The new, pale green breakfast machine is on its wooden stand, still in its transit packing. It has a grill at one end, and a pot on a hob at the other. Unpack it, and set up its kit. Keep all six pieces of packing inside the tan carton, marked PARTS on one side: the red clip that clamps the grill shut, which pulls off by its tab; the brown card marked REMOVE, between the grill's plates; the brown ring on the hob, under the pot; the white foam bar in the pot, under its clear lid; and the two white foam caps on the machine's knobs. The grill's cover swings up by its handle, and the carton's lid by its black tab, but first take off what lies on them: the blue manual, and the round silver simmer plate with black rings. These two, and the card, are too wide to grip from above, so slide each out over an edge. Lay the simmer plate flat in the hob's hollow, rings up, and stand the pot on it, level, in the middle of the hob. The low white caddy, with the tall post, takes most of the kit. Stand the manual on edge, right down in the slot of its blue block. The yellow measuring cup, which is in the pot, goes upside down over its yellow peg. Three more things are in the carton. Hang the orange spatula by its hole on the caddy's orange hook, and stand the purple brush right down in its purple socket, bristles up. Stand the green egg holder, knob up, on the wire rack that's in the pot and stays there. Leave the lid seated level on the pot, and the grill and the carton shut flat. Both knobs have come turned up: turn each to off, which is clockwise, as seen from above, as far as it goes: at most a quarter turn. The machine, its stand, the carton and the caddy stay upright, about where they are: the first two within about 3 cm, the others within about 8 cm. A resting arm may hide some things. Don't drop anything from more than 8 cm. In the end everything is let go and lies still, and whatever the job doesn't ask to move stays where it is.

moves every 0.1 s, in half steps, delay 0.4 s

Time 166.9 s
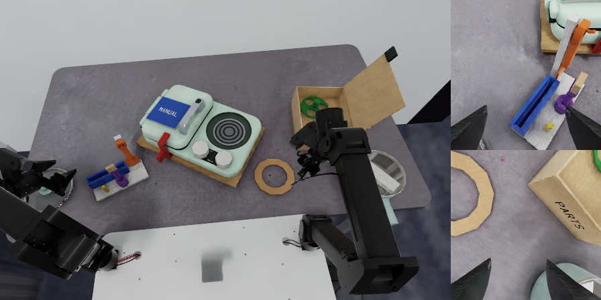C560 R569677343511593535575469559049 L387668331531562572592500461071

R563510492485494507500
R537506495491492507500
R537506495491494507500
R551508495489496507500
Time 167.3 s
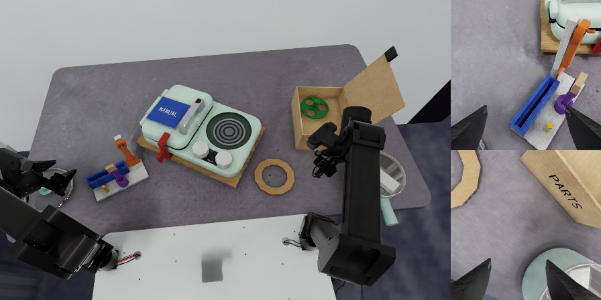C560 R580679342509596527576475561049 L387668331531562572592500461071

R563510492487496507500
R537504495493494505500
R537506495493494505506
R551508495489498507506
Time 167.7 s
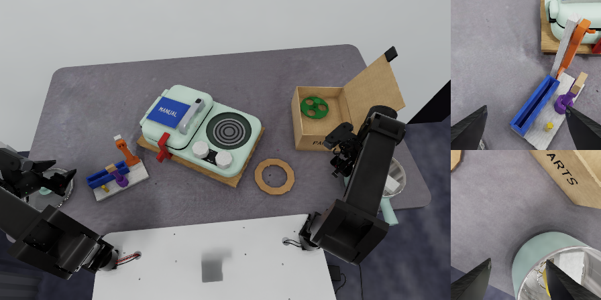C560 R592681341507598519576482562049 L387668331531562572592500461071

R559510494487498507500
R539506494491496505500
R531504493493496505500
R529504495493498505500
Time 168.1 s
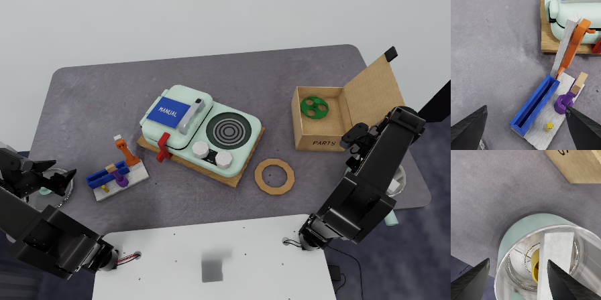C560 R603683340505599512576488563054 L387668331531562572592500461071

R527504495491498505500
R519502494493498505500
R515502493495498506500
R511502495495498506500
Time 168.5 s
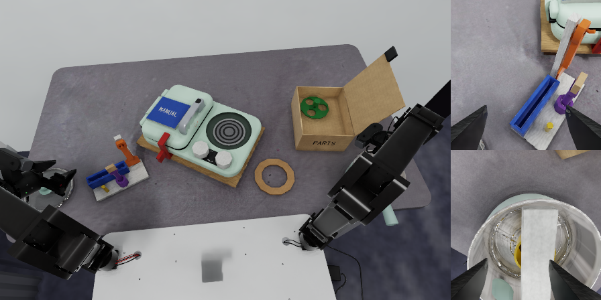C560 R613685339504600506577493564054 L387668331531562572592500461071

R506502497497498506500
R506500497497500506500
R506500497
R506502497496498504500
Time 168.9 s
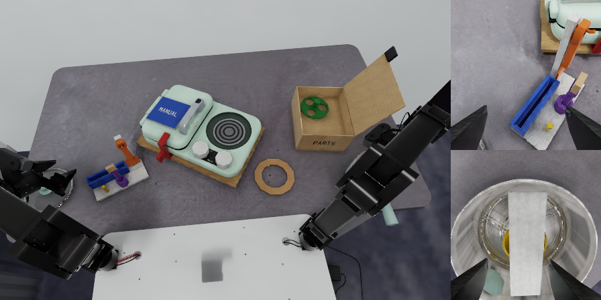C560 R617686339504600503577495564054 L387668331531562572592500461071

hold
R496500498
R492498497
R492498497
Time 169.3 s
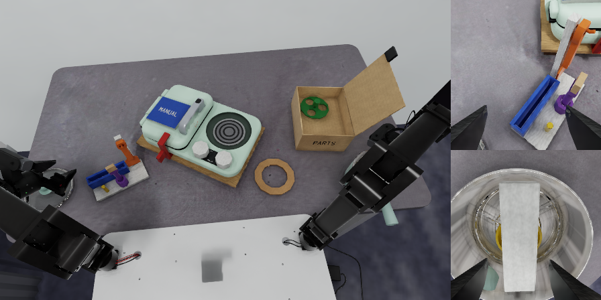C560 R620686339504600501577496564054 L387668331531562572592500461071

R492498499
R492498499
R490500499
R490500497
R490500497
R490500499
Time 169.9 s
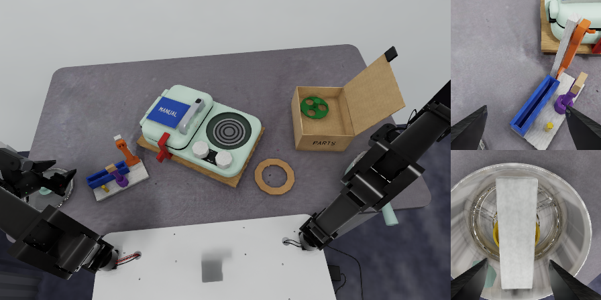C560 R620686339504600501577497564054 L387668331531562572592500461071

R490500499
R490500497
R490500497
R490500499
R490530497501498508500
R490560495501496508500
R492554499501496508500
R495538506504496504500
R495532506504496504500
R492522503503498506473
R492508503503498506473
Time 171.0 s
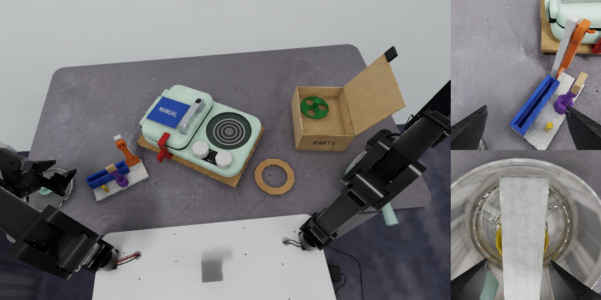C560 R620695337502600499576499565054 L387668331531562572592500461071

R490500503503498506485
R490500503501498506489
R490500503501500506489
R490500501501500506489
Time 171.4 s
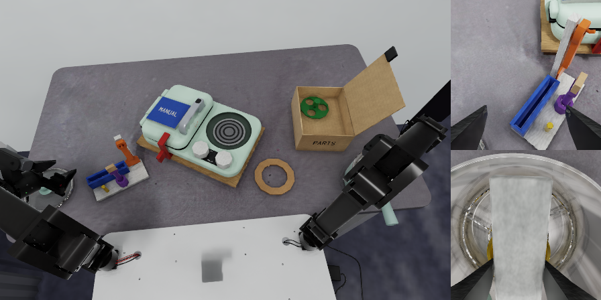C560 R620698338502600500576498565040 L387668331531562572592500461071

R490476501
R490450501
R488436501501498506490
R484434496501498506490
R484460496501498506490
R484484496501500506490
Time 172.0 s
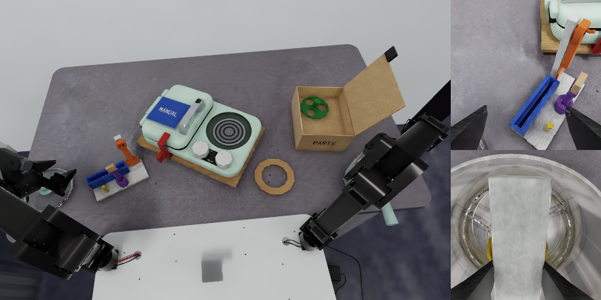C560 R621694338503600500575498566040 L387668331531562572592500461071

R486498499501500508490
R488498499501498506490
R488498499501498506490
R490498501501498506490
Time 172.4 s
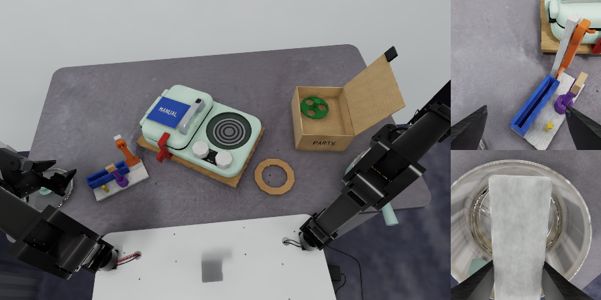C560 R621686338503600500575498566040 L387668331531562572592500461071

R488498501501498506490
R488498501501500506490
R490498501501500506490
R490498501501498506490
R490498501501498506490
R488498501501498506490
R488500501501500506490
R471460487506494497490
R454420474513486489490
R434404478513476487490
R423416487511470489490
R426444515507466495490
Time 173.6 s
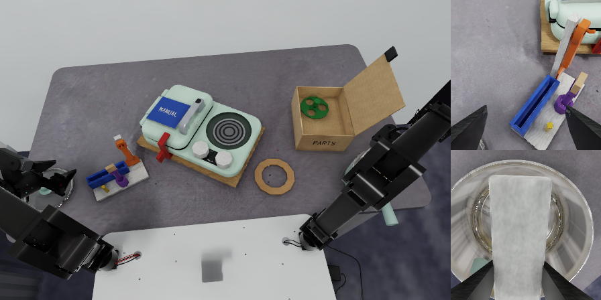C560 R620684337504600501575496566040 L387668331531562572592500461071

R434462536502464498490
R454480536500472500490
R456488538500474500490
R453492548498472500490
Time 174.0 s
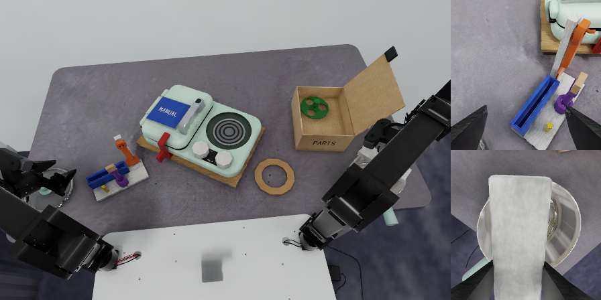C560 R608667336514598511561482577040 L387668331531562572592500461071

R455494550500472502490
R455498548498476502490
R451500552498474502490
R447502555498474504490
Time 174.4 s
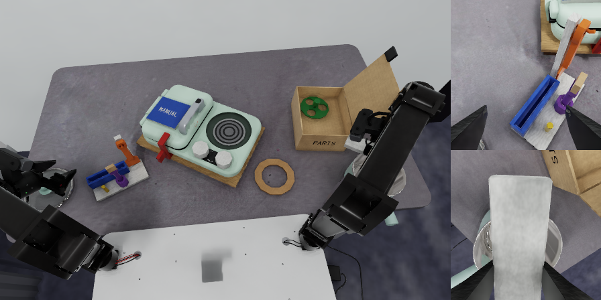C560 R600664345514598514544481588040 L387668331531562572592500461071

R452510558496476504490
R458516560494476503490
R462520563492476503490
R474512540496484504490
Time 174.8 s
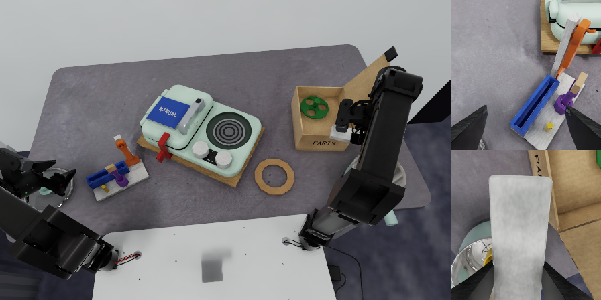C560 R592664355511598515528482594040 L387668331531562572592500461071

R486522537494488503490
R492532545489488505490
R490544557487486505490
R493528535491490505490
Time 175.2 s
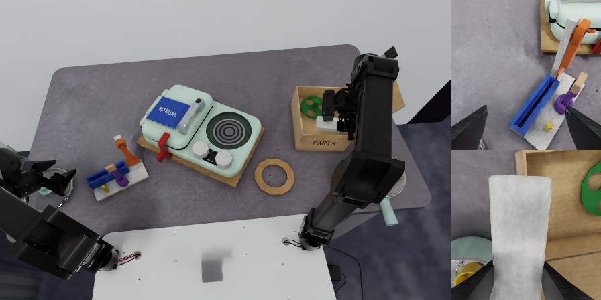C560 R585668368509599513515486598040 L387668331531562572592500461071

R495532528491492505490
R497546530487492507490
R496562538483490508490
R494540524489492507490
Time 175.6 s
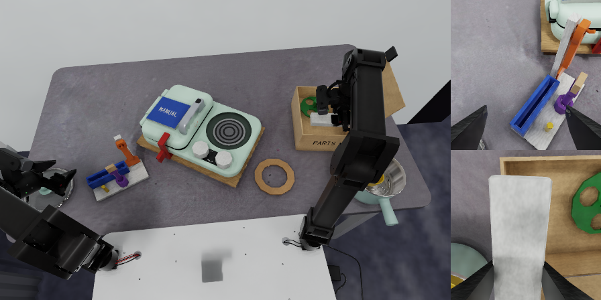C560 R585675376508599508509492599040 L387668331531562572592500461071

R491542507485494509490
R490558501479496510490
R490578499471498511490
R488550495481498510490
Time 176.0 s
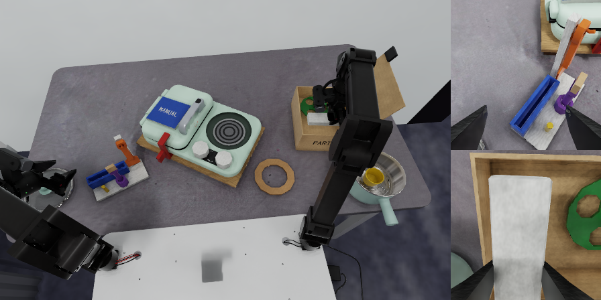C560 R586684383506600501506499600040 L387668331531562572592500461071

R489540493487498507490
R491544493491498507490
R491540493491498507490
R492522495495500506490
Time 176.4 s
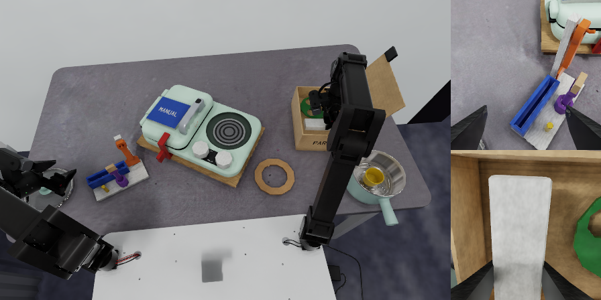C560 R586696384503599488504512599040 L387668331531562572592500461071

R492504495497500506514
R491502493497500506512
R491500491497498506508
R491500493497498506500
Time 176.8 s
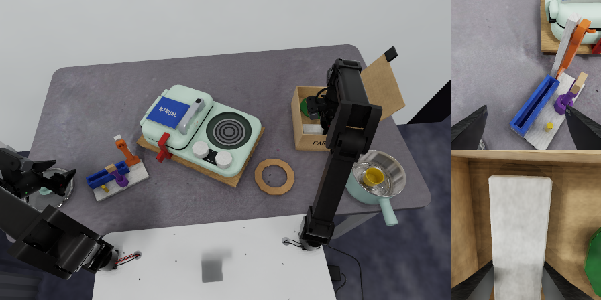C560 R586701384502599486504514599040 L387668331531562572592500461071

R490472495504500504500
R492444497512500505500
R490428499516500506500
R490430497516498506500
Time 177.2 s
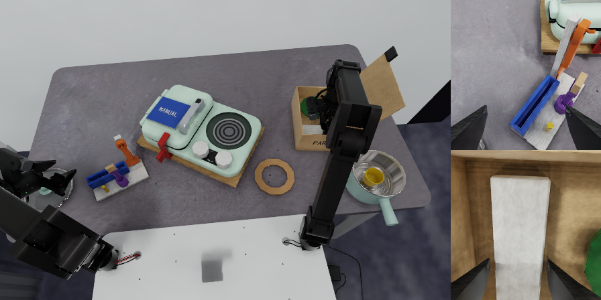C560 R586701384503599486504514599050 L387668331531562572592500461071

R491460493505498507500
R491484493499498508500
R491500491495498508500
R491502491495498506500
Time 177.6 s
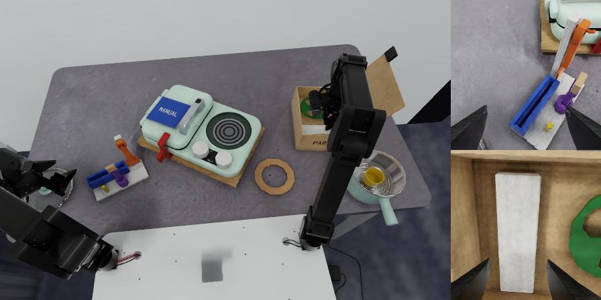C560 R586691385503600497504503600050 L387668331531562572592500461071

R491502493497500506500
R491502493497500506500
R491502493497498506500
R491500493497498506500
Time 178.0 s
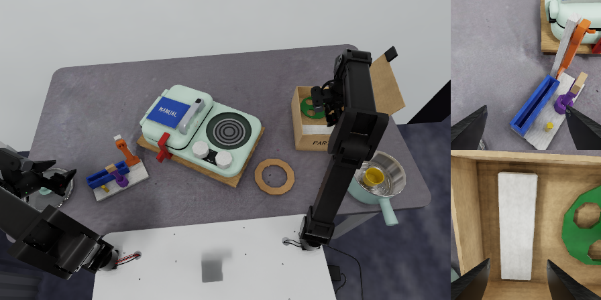C560 R586688385503600498504502600050 L387668331531562572592500461071

R491500493497498506500
R491500493497500506500
R491500493497500506500
R491498493497498506500
R491500493497498506500
R496468459504504504500
R501438424510510503500
R514436417512512503506
R521460428508512505506
R523478432503512506500
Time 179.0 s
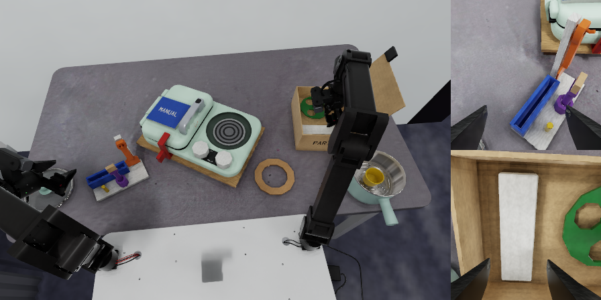C560 R587685381503600500505500600050 L387668331531562572592500461071

R510484455503508506500
R516488457503508506505
R525494448501510508505
R536490437501514506500
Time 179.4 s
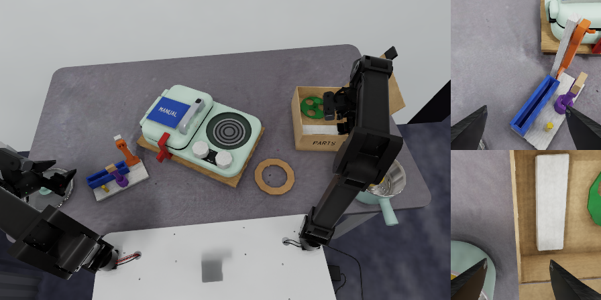C560 R592677368505600506515493599056 L387668331531562572592500461071

R520492458501508506500
R516496455501508508506
R521498444501512508506
R532496435503516508500
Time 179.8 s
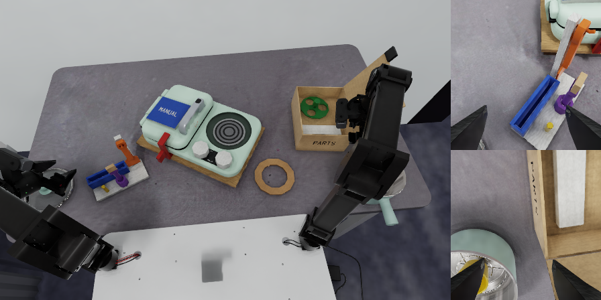C560 R599675359505600508524491597060 L387668331531562572592500461071

R516498455501510508500
R516506457501510508506
R521512450501514510506
R529512445501518510500
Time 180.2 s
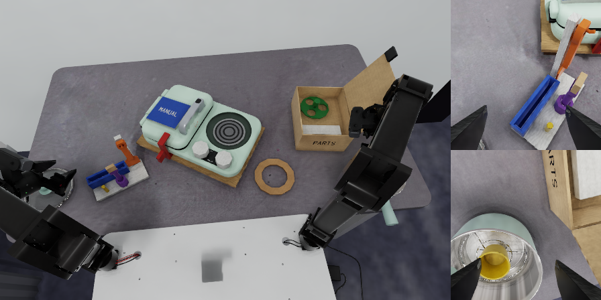C560 R606675350505600508533491594066 L387668331531562572592500461071

R518508462503510508500
R511518485501506508500
R510526499499504510500
R510528503499504512500
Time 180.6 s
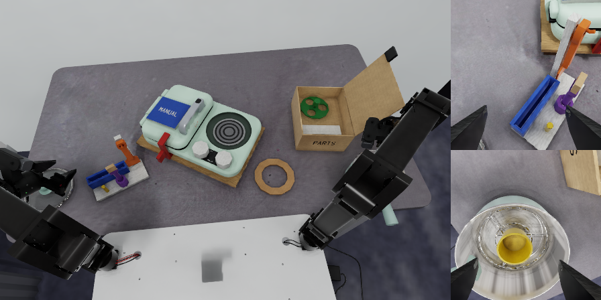C560 R612676340503600507543492590071 L387668331531562572592500461071

R508524501499504510500
R502518500501504510500
R500516502501502508500
R498512502501502508500
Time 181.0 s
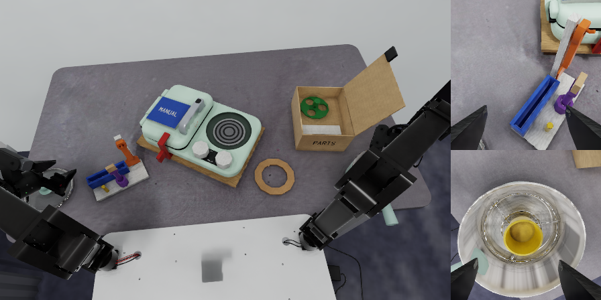C560 R616681338501600506547494588071 L387668331531562572592500461071

R498512502499502508500
R500512500499502510500
R500512502501502508500
R496506502501502506500
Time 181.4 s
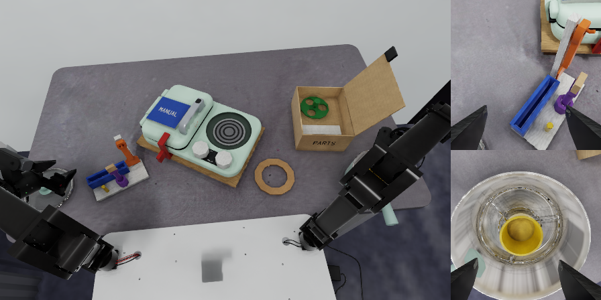C560 R619684338500600505549496587071 L387668331531562572592500461071

R492502501501500506500
R490502501501500508500
R490500501501500506500
R488498501501500506500
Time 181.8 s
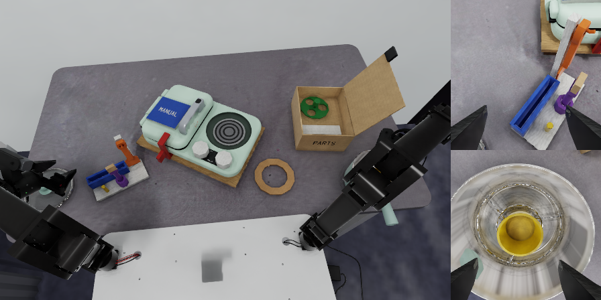C560 R620686338498600504550497586071 L387668331531562572592500461071

R488498501501500506500
R488498501501500506500
R488498501501500506500
R488498501501500506500
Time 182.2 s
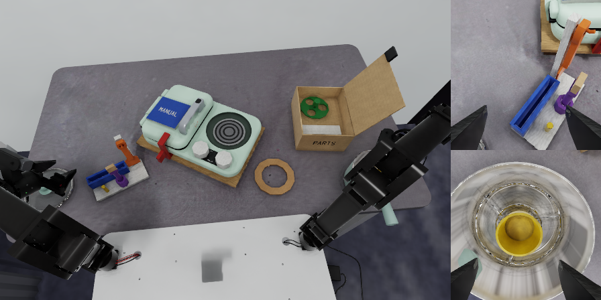C560 R620686338498600504551498586071 L387668331531562572592500461071

R492498501
R496498502
hold
hold
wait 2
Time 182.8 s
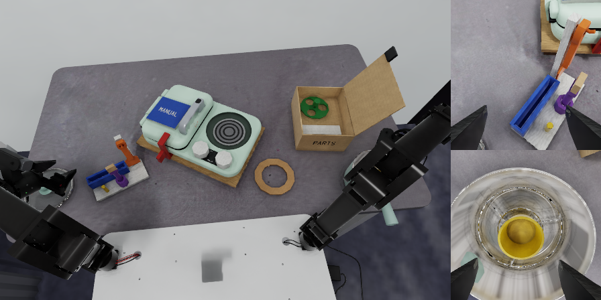C560 R619686338496600504551499586071 L387668331531562572592500461071

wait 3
R500530500
R500560502
R504576504
R505552507
R505542507
R504546504
R504534502502500498472
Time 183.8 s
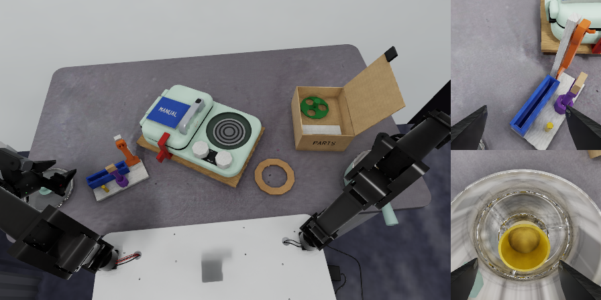C560 R618696338494600503551500586071 L387668331531562572592500461071

R504514502502500498472
R504502502502500498485
R502502502502500498487
R502502500500500498487
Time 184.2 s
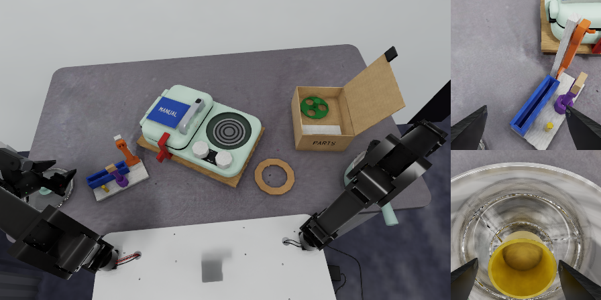C560 R619703338494600504551499586059 L387668331531562572592500461071

R502502500500500500487
R502460500
R502416500
R496392498
R491392493
R491436491
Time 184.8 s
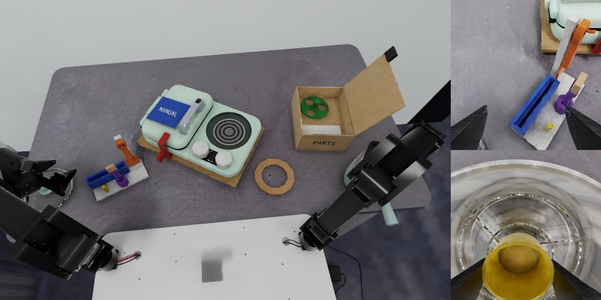C560 R619701339495600504551499586058 L387668331531562572592500461071

R493478491
R497500494
hold
hold
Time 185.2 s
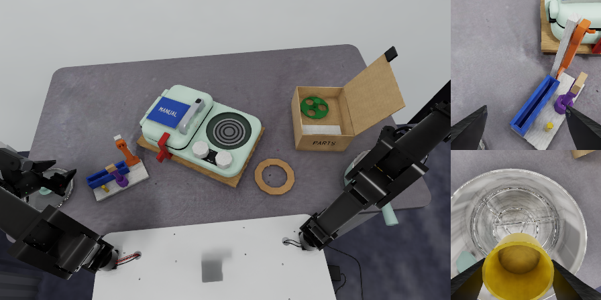C560 R620682339496600505551498586058 L387668331531562572592500461071

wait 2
R470492503508500505490 L518496502495500491500
R441484506513500511490 L536492505490502483500
R423476511517498516490 L548488505486504479500
R445484509511500513490 L532492501489502485500
R445486509511500513490 L532494501490500483500
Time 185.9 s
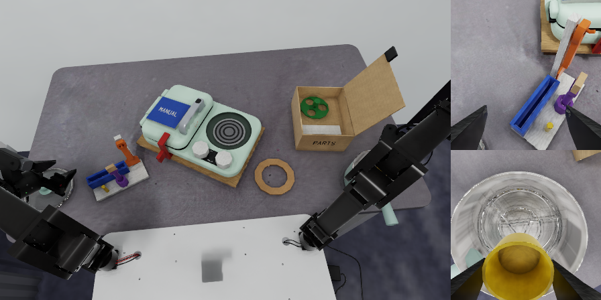C560 R618682338494600505551499586058 L388667331532562572592498460071

R435484508515502515490 L540492504488502481500
R421478510516502518490 L548488505488504477500
R445484509511502513490 L532490503492502483500
R445484509511500513490 L532490503492500483500
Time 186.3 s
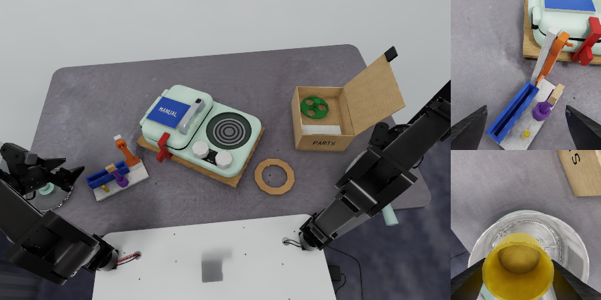C560 R607678340486598513550495587058 L395666332541562567590485459071

R435482508515500515490 L540488506490502479500
R421476508518500518490 L548484507490504475500
R445482507513502513490 L534488505494502481500
R447484509511502513490 L534488505492500483500
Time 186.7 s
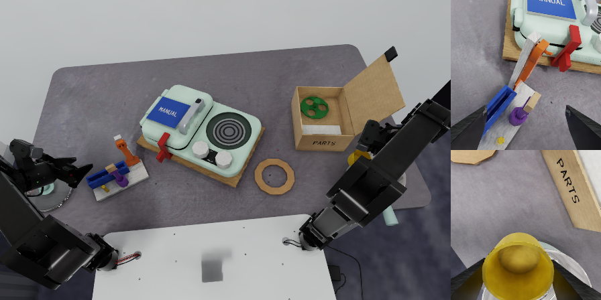C560 R595675341478595521550493586058 L402664333549561562587472459071

R435482510513502515490 L542486506490502479500
R423476511516502518490 L548484507490504477500
R447482509513502513490 L532488505494502483500
R449482509513502513490 L531488507492500483500
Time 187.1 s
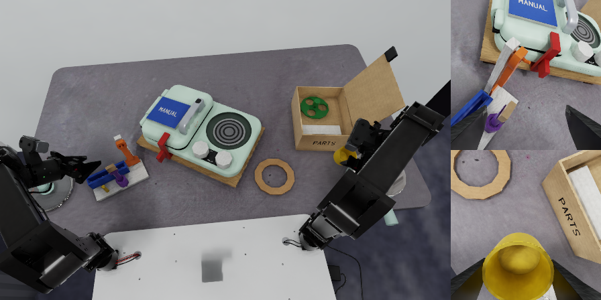C560 R582671342468590530550489586058 L410662334559558556580457460071

R437480510515502515490 L539486508490502479500
R422474513518502518490 L545484508490504477500
R449482511513502513490 L531488507494502483500
R451480511513502513490 L531490507494500483500
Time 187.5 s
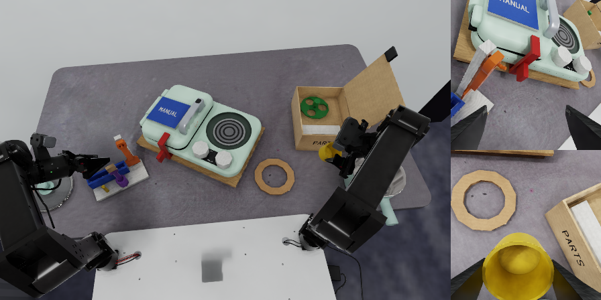C560 R572668343462585536551487585058 L417661335566555551575446461071

R437478512515502515490 L539488508492502479500
R424472513518502520490 L545484508490504477500
R451480511513504515490 L529488507494502483500
R451478513513504513490 L529488507494502483500
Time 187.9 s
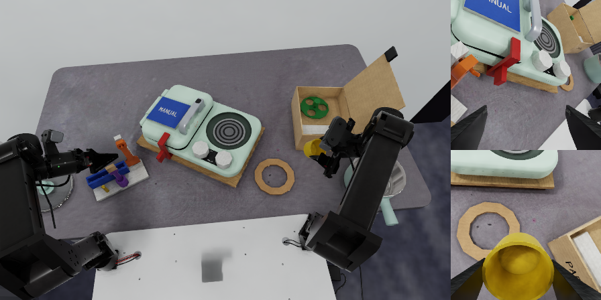C560 R560665344455579542551484584058 L424659336573549547567435464071

R438476514515502515490 L539488508492502479500
R430470515518502518490 L545484508490502477500
R454478514513504513490 L529488509494502483500
R454478516513506513490 L529488509494502483500
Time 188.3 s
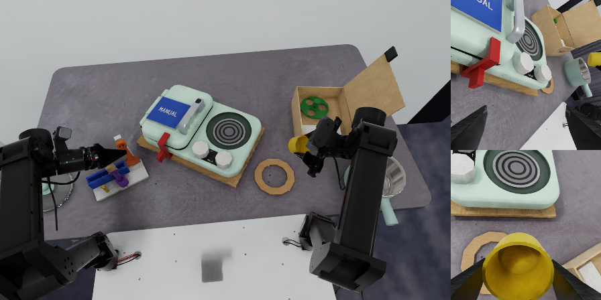C560 R547661345446569549552482583058 L432656336581542541556424467072

R442476515515506513490 L539488508492502481500
R432468518520506518490 L545482510492504477500
R456472518515506513490 L529484511496502484500
R456472518515506515490 L529486511494502483500
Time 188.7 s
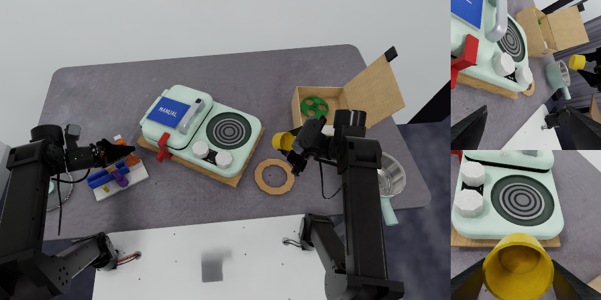C560 R537658346441561552553481583058 L438655337586535538547416472072

R441470512516504518490 L537486510492502481500
R430464513518502522490 L545482510492502477500
R454466516514504517490 L529482511496500484500
R454468514514504519490 L529480513496500484500
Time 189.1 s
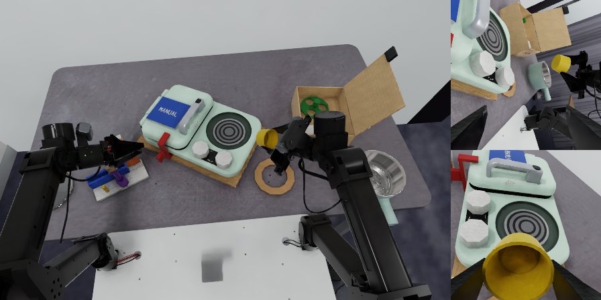C560 R524655347435551556554479582058 L446653338591526533534409477072

R441468510514500523490 L537482512494502481500
R429462511513498527490 L545478512494502477500
R453466512512500523490 L529480513498500484500
R451466505509496527490 L535478513496498482500
